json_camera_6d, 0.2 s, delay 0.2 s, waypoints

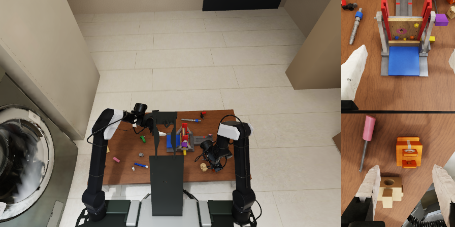R 263 303 1129, 24 44 86, 43 75 -51, 60. L -39 75 1116, 89 25 37, 1 82 -57, 100. Camera 1455, -2 -57 -82
{"right": {"position": [0.263, 0.303, 1.129], "rotation": [0.868, -0.496, 0.010, 0.432, 0.746, -0.507], "gripper": 0.060}, "left": {"position": [-0.039, 0.075, 1.116], "rotation": [0.447, -0.509, -0.736, 0.006, 0.824, -0.566], "gripper": 0.100}}

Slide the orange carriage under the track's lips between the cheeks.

{"right": {"position": [0.265, 0.308, 1.128], "rotation": [0.865, -0.501, 0.018, 0.437, 0.736, -0.517], "gripper": 0.060}, "left": {"position": [-0.039, 0.075, 1.116], "rotation": [0.449, -0.504, -0.738, 0.010, 0.829, -0.559], "gripper": 0.101}}
